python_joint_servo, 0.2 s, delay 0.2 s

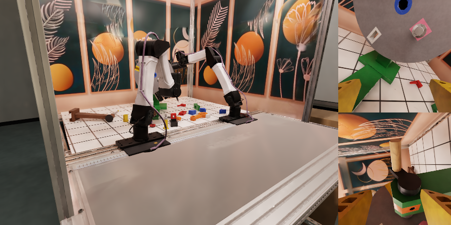R joints 4 126 113 -12 -65 72, 551 -129 279, 35 92 -19, -15 -14 -98, 65. L joints -63 102 37 55 -48 -35, 301 -7 155, 97 -24 -11, -16 -87 47, 93. Camera -667 608 328, 80 -54 -26, -55 -83 0
right.servo_j([0.070, 2.196, 1.977, -0.215, -1.135, 1.260])
right.gripper.move(0.065)
left.servo_j([-1.098, 1.776, 0.645, 0.966, -0.846, -0.620])
left.gripper.move(0.093)

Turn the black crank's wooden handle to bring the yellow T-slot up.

right.servo_j([0.033, 2.366, 2.002, 0.303, -1.235, 1.528])
right.gripper.move(0.066)
